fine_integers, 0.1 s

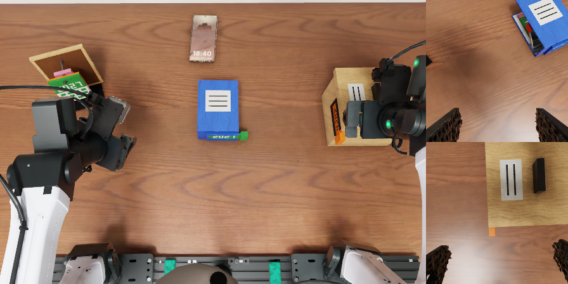R 290 -293 233, 46 0 -89, 2 -100 1, 93. L 262 213 197, 54 -30 -79, -44 -89 4, 60. Camera 3 20 883, 34 0 -94, 0 -100 0
28964,-29314,23275,30464,270,7437,9254,26246,21341,19737,27375,-6222,9244,5997

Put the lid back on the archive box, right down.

28819,-29140,23168,30522,286,7556,9277,26249,21348,19744,27384,-6224,9238,5985
